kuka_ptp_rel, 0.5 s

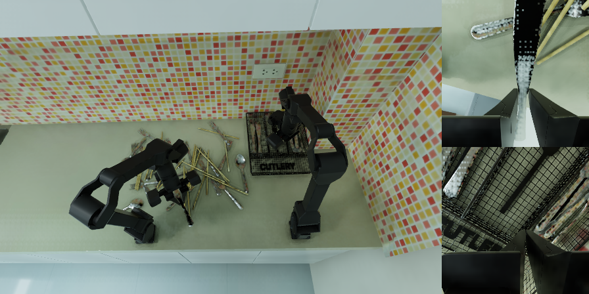R joints 4 103 79 -61 5 -33, 346 -276 90, 9 -9 -99, 58 -80 12, 1. L joints -31 80 48 -74 22 -56, 95 147 79, -41 -20 -89, 47 -88 -2, 9. Camera -192 -15 896, 54 1 -84, -2 -100 -3

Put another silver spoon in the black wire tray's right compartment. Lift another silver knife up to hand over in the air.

R: PTP_REL {A1 1.08, A2 10.07, A3 11.68, A4 -3.90, A5 8.59, A6 -36.86}
R: GRIP(2.6)
L: GRIP(0.6)
